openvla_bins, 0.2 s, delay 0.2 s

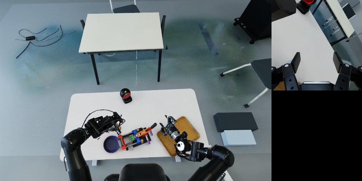R 211 224 1159, -36 -49 80, 48 -83 -29, 73. L -142 290 1162, 16 36 92, 65 67 -37, 41. Camera 1292, -2 -49 -87

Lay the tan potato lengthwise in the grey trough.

128 128 128 128 128 128 214 146 154 125 124 139 152 0
